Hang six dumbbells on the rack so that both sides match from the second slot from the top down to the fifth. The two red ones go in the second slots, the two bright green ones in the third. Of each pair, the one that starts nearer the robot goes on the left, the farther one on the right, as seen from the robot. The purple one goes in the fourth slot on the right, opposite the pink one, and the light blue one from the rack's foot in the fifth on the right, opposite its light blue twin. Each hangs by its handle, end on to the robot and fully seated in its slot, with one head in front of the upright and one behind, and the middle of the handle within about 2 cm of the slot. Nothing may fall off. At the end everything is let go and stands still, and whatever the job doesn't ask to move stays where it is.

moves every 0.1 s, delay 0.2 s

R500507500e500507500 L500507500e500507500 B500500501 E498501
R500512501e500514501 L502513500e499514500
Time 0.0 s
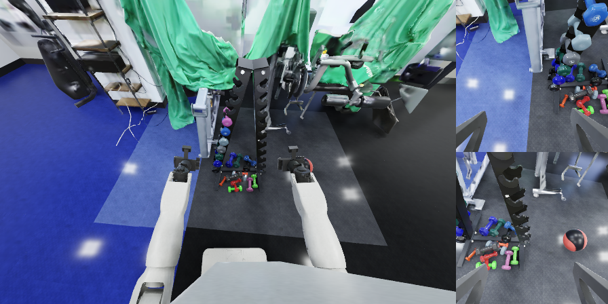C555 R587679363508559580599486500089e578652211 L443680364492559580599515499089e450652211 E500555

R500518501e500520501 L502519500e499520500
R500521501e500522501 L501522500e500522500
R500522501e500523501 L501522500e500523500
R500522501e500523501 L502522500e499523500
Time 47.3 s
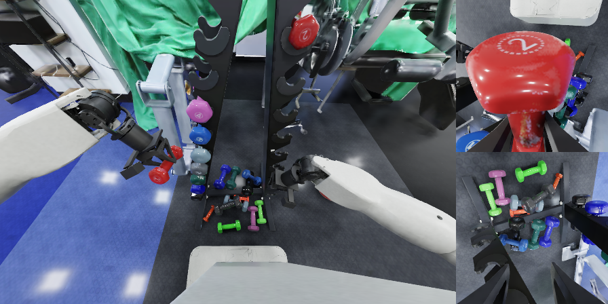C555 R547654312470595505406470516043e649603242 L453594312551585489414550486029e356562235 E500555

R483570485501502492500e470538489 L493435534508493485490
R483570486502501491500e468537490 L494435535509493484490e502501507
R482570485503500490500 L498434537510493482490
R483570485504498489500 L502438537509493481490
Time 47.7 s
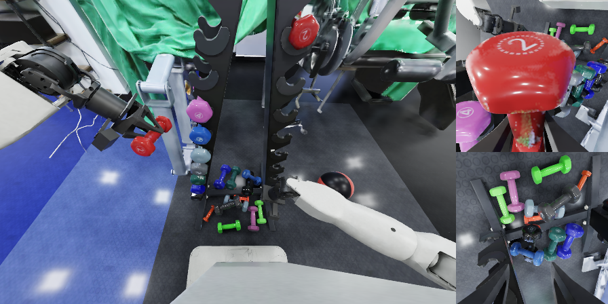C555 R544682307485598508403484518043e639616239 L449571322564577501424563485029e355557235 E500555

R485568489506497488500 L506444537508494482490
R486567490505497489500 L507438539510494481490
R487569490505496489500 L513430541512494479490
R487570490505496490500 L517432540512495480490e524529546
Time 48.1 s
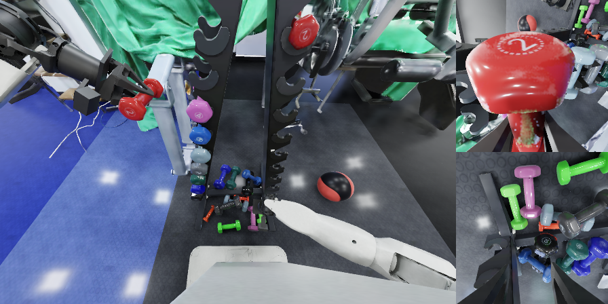C555 R542710302505599516401503513043e627627236 L448551336576564515438577488029e357560242 E500555

R489571490504497492500 L527437538511496482490e532531556
R490572490502497493500 L537438538510497482490e538528562
R493568492501498496500 L545442535508498484490e541520563
R493562494501499498500 L550441531507499486490e543512563
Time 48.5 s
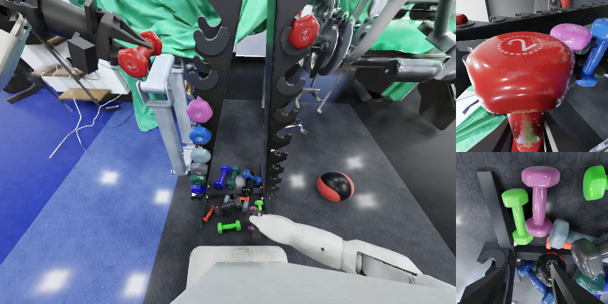C555 R541734299518595524402517508043e615634236 L453533347583549526451587495029e363567254 E500555

R494546498 L547450521506500488490e536506551
R496532502 L540461513504500491490e529502538
R493516503 L523474504503501493490
R494506502 L506483501502500494490
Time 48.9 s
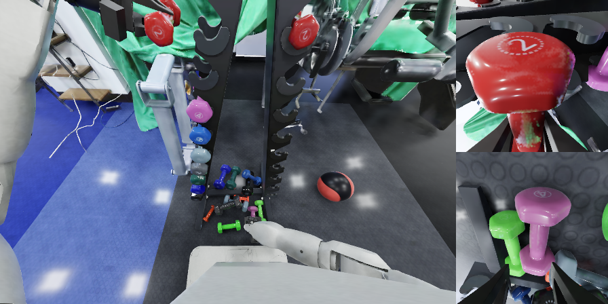C555 R542759295524594525403524504043e601640236 L469520358587539532459591499029e376572273 E500555

R494501502 L496487503501499495490
R493500503 L495487504501498495490
R494500502 L496487503501499495490
R494501502 L497487503501499495490
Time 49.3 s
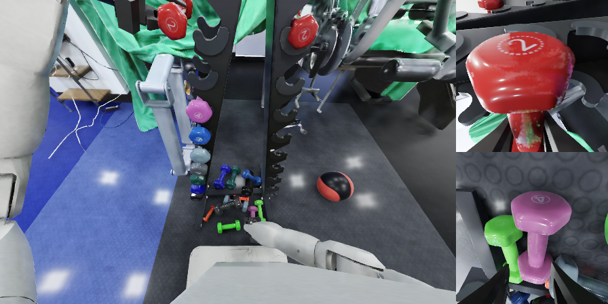C555 R542762295524594525403524504043e599641236 L474518358588538530460592501029e379573278 E500555

R495501501 L498489501501500496490
R496501501 L499493500501500497490
R497501500 L499497500
R498501500
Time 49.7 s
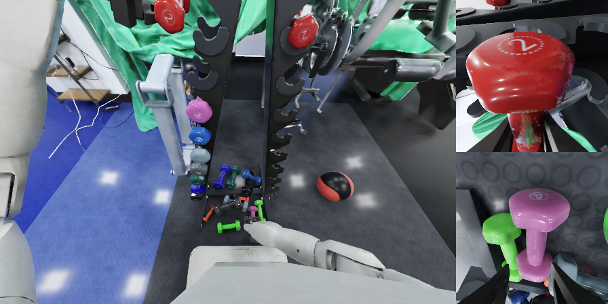C555 R542762296524594526403523505043e599641237 L473515358589534531464593502029e379572278 E500555

L500502501
L501502501
L501502500
L510505499499503499490
L520507498497506499490
L526506498498505499490
L528503498
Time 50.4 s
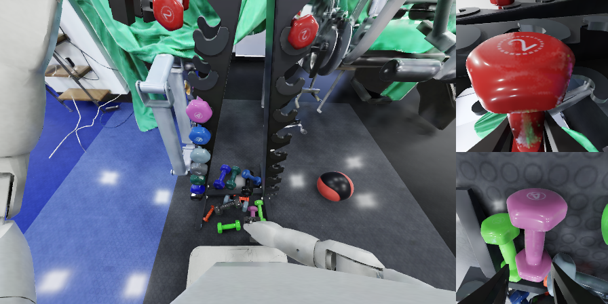C555 R541762296523594525403522505043e599641237 L474515359589533530465594501029e380572278 E500555

L524499498
L522498497
L519501498
L516505498
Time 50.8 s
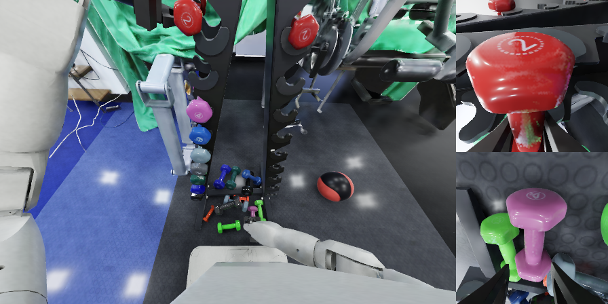C555 R541762296523594525403522505043e599641237 L482517359590533527466594501029e384574283 E500555

L514507499
L512509500
L510512500
L508514500
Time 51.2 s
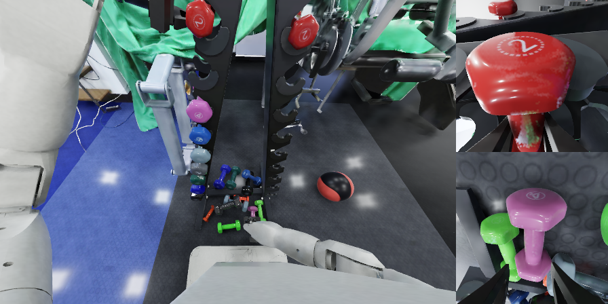C555 R541762296523594525403522505043e599641237 L488518359591533527466594502029e386575285 E500555

L505511501
L503510501
L502509501
L502509501
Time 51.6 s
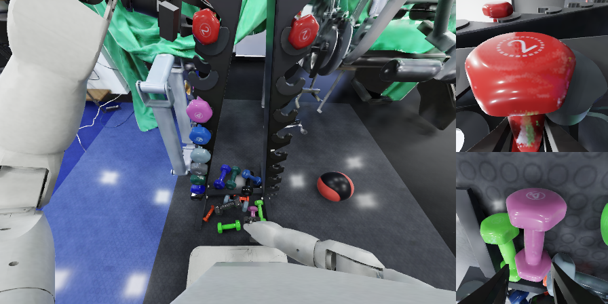C555 R541762296523594525403522505043e599641237 L490521359591532527466594502029e387577284 E500555

L501510501
L501512501
L500513501
L500515501
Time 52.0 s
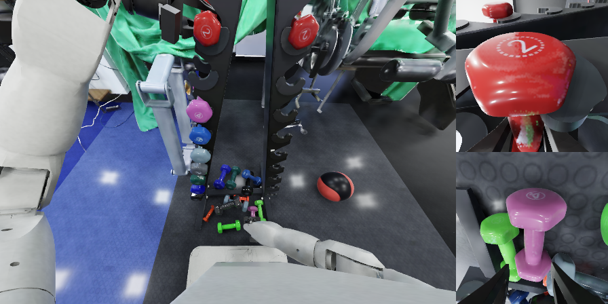C555 R541762296523594525403522505043e599641237 L490521359591531527467594502029e387577284 E500555

L500513502
L500512501
L499511501499500503490
L499511501499500503490
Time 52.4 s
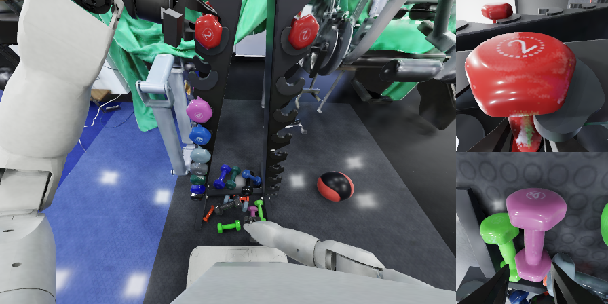C555 R541762296523594525403522505043e599641237 L491522359592530527469595502029e387578284 E500555

L499511501499500503490
L500511501499500503490
L500510501
L500509501
L500508501
L500507500
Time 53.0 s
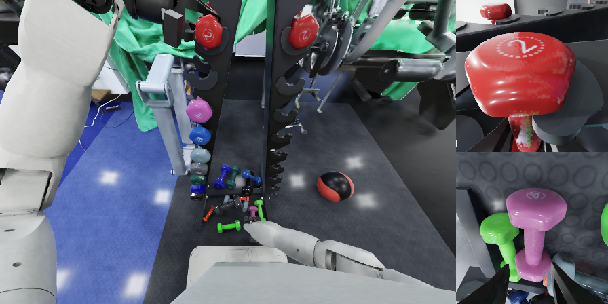C555 R541762296523594525403522505043e598641237 L491522358592530526468595502029e387579284 E500555

L500506500
L500505500
L500504500
L500504500
L500504500
R500507505500501501500 L500503500
R501512511 L500502500
R502520515501501501500 L499502500
R502523517501501502500 L500503500
R503526514 L500502500
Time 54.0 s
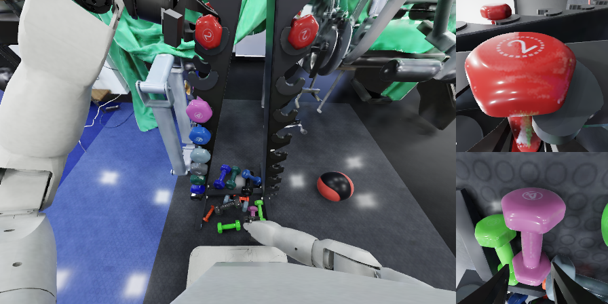C555 R541765298521594525402521506043e596641238 L491523358592530526468595501029e387579284 E500555

R504526512
R503523509
R501520508 L499502500
R500516505 L499502500
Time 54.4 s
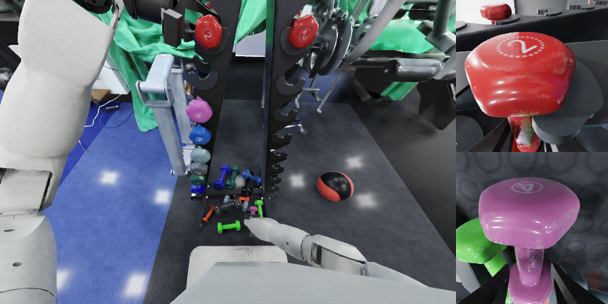C555 R543774303520595525402519507043e588643241 L491523358592530526468595501029e387579284 E500555

R501513504 L499502500
R501509503 L500502500
R502506502 L500502500
R501503501 L499502501
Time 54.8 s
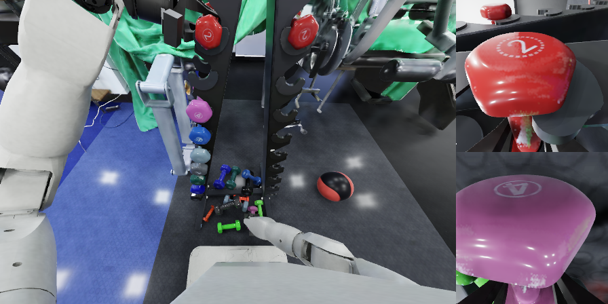C555 R543780305520595525402518508043e581644243 L491523358592530526468595501029e387579284 E500555

R500502501 L499502500
R500502501500499500460 L500502500
R500501501500499500460 L500502500
R497501501501499501469 L500502500
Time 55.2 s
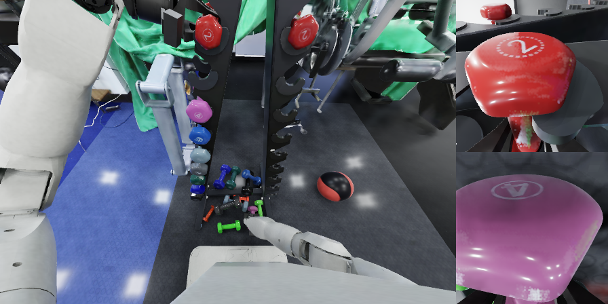C555 R544781305521595525402519508038e580644243 L491523358592530526468595501029e387579284 E500555

R498502501501499501469 L499502501
R499502501500499501469 L500502500
R499495502 L500502500
R498488503
R499477503
R501468506
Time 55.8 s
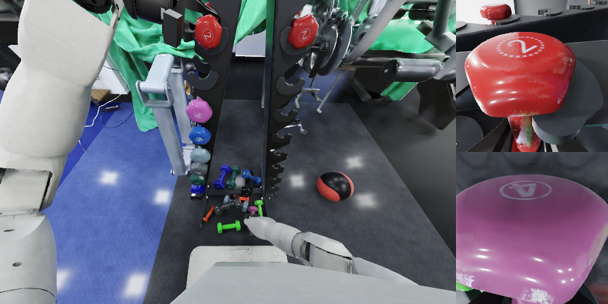C555 R544781304519595525402518506032e582643243 L491523358592531526468595502029e387579284 E500555

R502458511503501499490
R504453513504501499490
R507456510504501498490
R507462506503501498490
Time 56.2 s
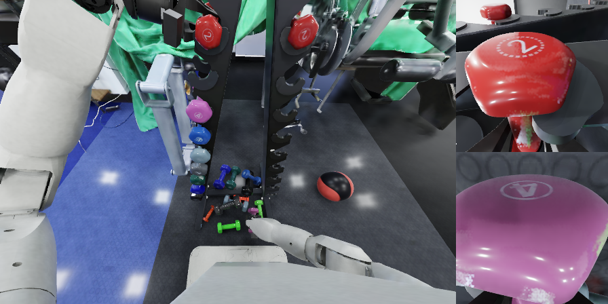C555 R544773300518596522402518505032e592642240 L491523358592531526468595502029e387579284 E500555

R506472504
R502478504
R499484508
R497487512503500499490
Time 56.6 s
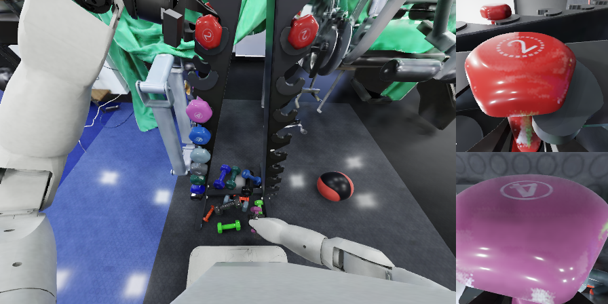C555 R547760299520595523402519506032e604639238 L491523358592531526468595502029e387579284 E500555

R497490515503500499490
R498490515503500499490
R498490515503501499490
R499490515503501499490
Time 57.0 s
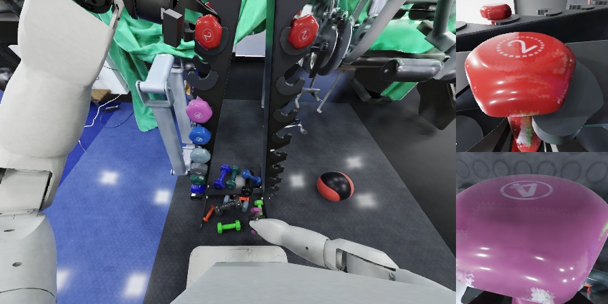C555 R547759297519596522402518505032e606638237 L491523358592531526468595502029e387579284 E500555

R499492513503500499490
R499495510
R500498505
hold
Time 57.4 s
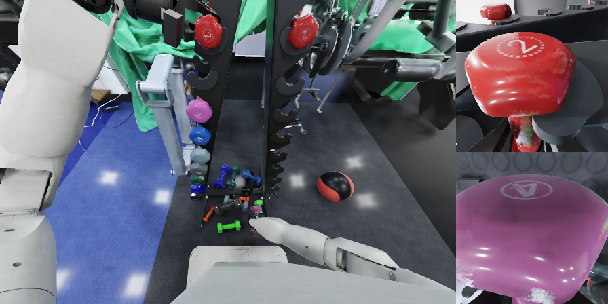C555 R546757300520595524402519506032e606638238 L491523358592531526468595502029e387579284 E500555

hold
hold
hold
R503496500 L499502500500500500516
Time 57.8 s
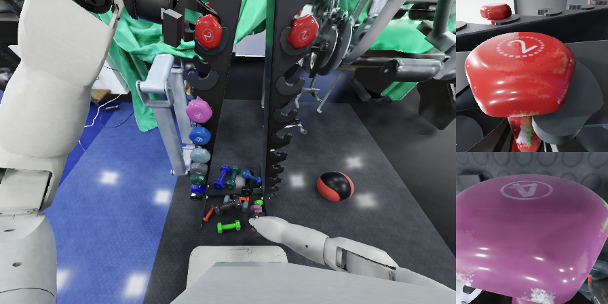C555 R547756301520595525402519506032e606638238 L491523358592531526468595502029e387579284 E500555

R506491500 L499502500500500500516
R512483501499499501490 L488498498500500500515
R518478501499498501490 L478490496
R526470501499496502490 L457493486
R533465503498495503490 L443497479
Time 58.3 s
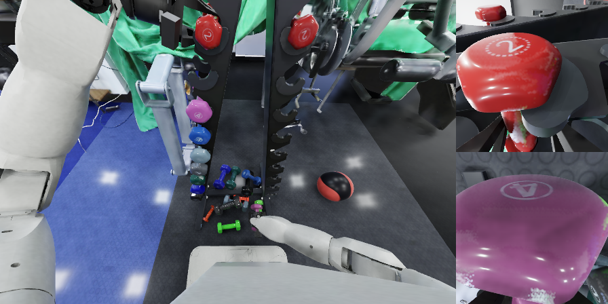C555 R547752301518595525402518505032e609637238 L490524358591533526466594502043e387578283 E500555

R536461504498494505490 L440523471494499494500
R535460507499493506490 L443544465489499489500e450507413
R523473506499496504490 L462542472490500491500e464509432
R521472505499496506490 L466558466483501484500e464511417
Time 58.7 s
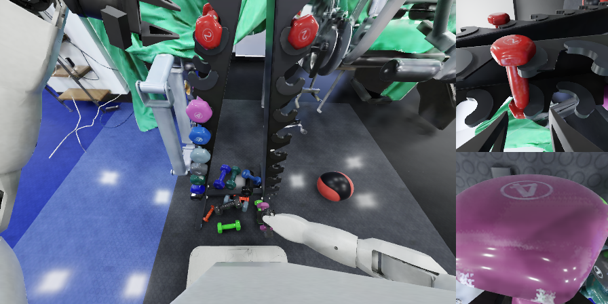C555 R557738301511597524401512497032e626627236 L470521351592530527468595502043e374576269 E500555

R520467504498494509490 L464570460478500477500e462507401
R521457503497493513490 L467581457471499469500e465511392
R532454509498495510490 L470596452464499461500e472520383
R538454515500497510490 L475611449456498452500e482536376
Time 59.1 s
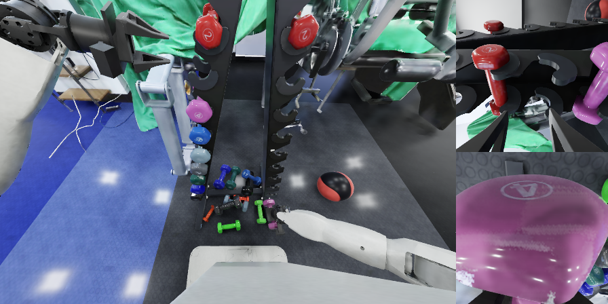C555 R564726301499598521401501489032e640616235 L464531345594524524476597494043e367579255 E500555

R535453516500498511490 L478624445449497444500e493552368
R526454515499499513490 L482635443441494435500e506567359
R520454513498499515490 L484647440434492427500e519580349
R515453514498501517490 L487657438426488420500e533591339
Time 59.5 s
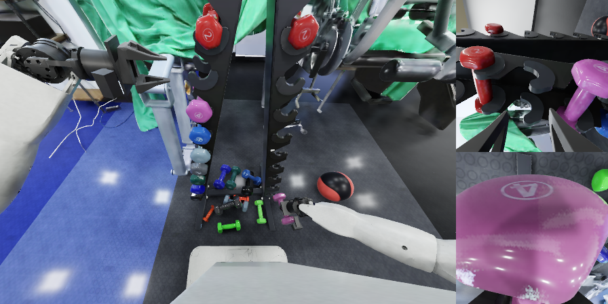C555 R578709306487597521402490484032e654599233 L462541342597515520488598484043e366584245 E500555

R514452516499503517490 L489668437419485413500e547598328
R515451520499505517490 L492678436412482405500e560603317
R513448522499506517490e515470492 L493689435405478399500e572603306
R509446524499508519490e514474492 L494701433398474394500e582603296
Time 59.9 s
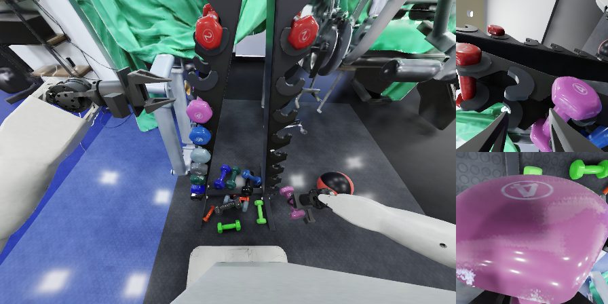C555 R583694310469593519405472485032e661586231 L463551338598502517504595469043e367592237 E500555

R502463516499506515490e511484496 L492694437403475400500e576593305
R497482503498503510490e509492499 L490686440408475407500e568583315
R498478504497504511490e510491499 L491697439402472403500e575577308
R494461513497507519490e511486498 L494704438396469399500e582569305
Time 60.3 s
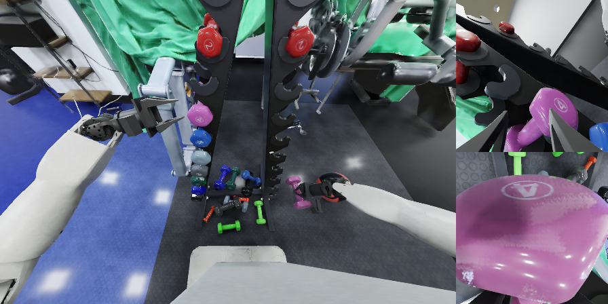C555 R589687318459589523409460492032e664585227 L466567335597483520524584452043e374610228 E500555

R493460517500506517490e511488500 L492690442403471407500e574556319
R498453526503507516490e512485501 L495696441398468404500e579549319
R498450526501509518490e512486501 L499704440394465403500e584543321
R493444525499509522490e511487500 L503710439389463402500e590536325
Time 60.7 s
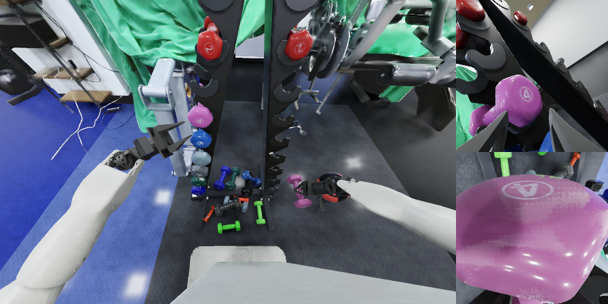C555 R589682320452585522413451499032e664583227 L467582331588464531547558434043e385623213 E500555

R491458520501506517490e509492502 L502693443399466411500e576525344
R488456520501505518490e509493502 L507696442396465411500e578518352
R487450520500507520490e508493502 L511698442395464413500e579513363
R484438524500507523490e509491502 L515698441394463416500e580510376
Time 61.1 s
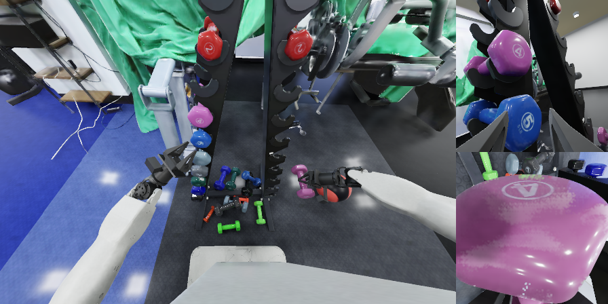C555 R589669327444578527420440507032e666578226 L467601327568452555567511427043e399632193 E500555

R486431532504507522490 L520695440395464419500e579507392
R485428533505506522490 L525688440398466425500e577503410
R483428529504504522490 L531675440404469432500e574502432
R482430523503501521490 L535654443415475443500e567504455
